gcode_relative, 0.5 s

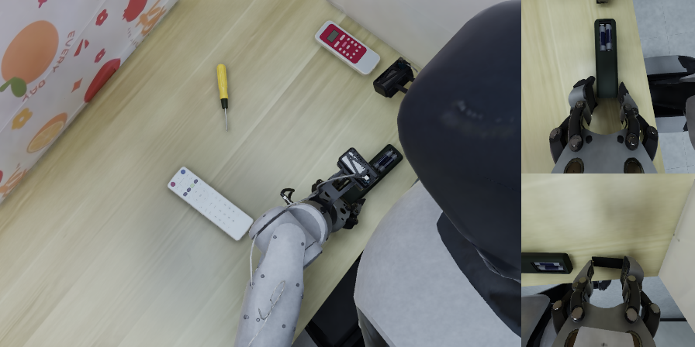R 195 -264 15, 12 0 -99, -2 -100 0, 50. L 199 -69 22, -4 -70 -71, -100 6 0, 37. Camera 151 215 1206, 16 -16 -97, -71 -71 0

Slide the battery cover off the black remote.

T1 G91 G1 X-0.3 Y-0.6 Z-0.5 A0.0 B0.1 C-0.1 S62.2
T2 G91 G1 X0.6 Y0.3 Z-0.3 A-0.2 B0.0 C-0.1 S58.0
